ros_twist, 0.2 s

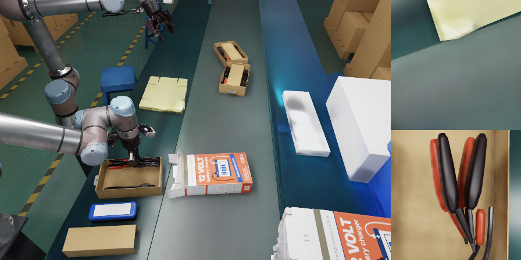R 449 39 96, 0 1 -100, -21 98 1, 42. L 509 512 423, 47 -17 -87, 35 94 0, 87. Camera 789 -594 961, -10 70 -71, 99 14 0

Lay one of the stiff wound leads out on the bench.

right_twist: {linear: {x: -0.003, y: 0.031, z: 0.017}, angular: {x: 0.01, y: -0.01, z: 0.00}}
right_gripper: {position: 0.002}
left_twist: {linear: {x: 0.000, y: 0.000, z: 0.000}, angular: {x: 0.00, y: 0.00, z: 0.00}}
left_gripper: {position: 0.088}
